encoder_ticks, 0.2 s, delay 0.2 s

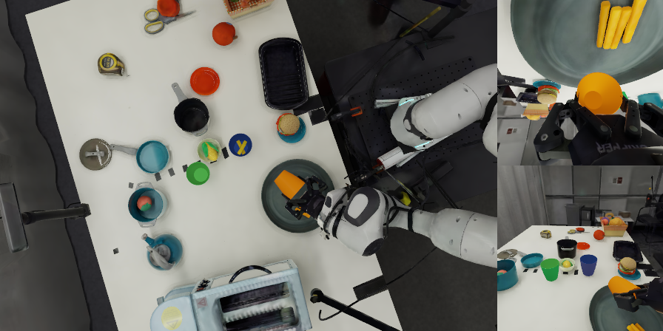R joints 102 54 -62 -149 -1 165 109, 440 66 84, 37 -65 -67, 87 49 0, 75. Camera 586 53 1369, -3 -8 -100, -95 32 0
3204,2663,1342,354,2035,3922,3290,75

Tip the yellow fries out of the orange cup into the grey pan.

3085,2389,1286,345,2059,4001,3217,35
